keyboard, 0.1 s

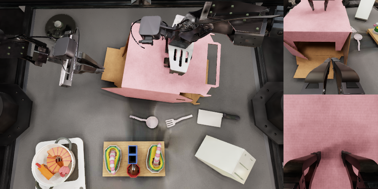R 69 562 248, -26 96 4, 12 -1 99, 38. L -134 596 229, 85 52 -9, -11 1 -99, 0. Camera 698, -1 97 24, 100 1 0

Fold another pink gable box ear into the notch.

L> a3 s14 q2
